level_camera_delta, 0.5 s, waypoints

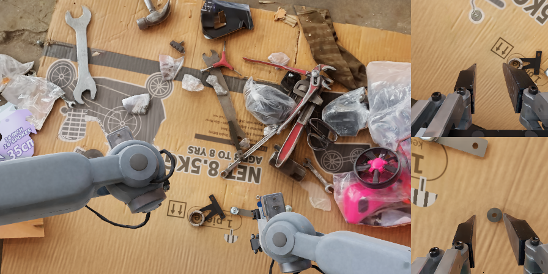R 141 1195 39, -4 100 0, 98 3 18, 31. L -117 1018 130, -3 100 0, 90 3 44, 28. Camera 1218, 0 97 24, 100 0 0

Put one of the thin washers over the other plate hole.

R507506499500500500499 L500500500500500500499
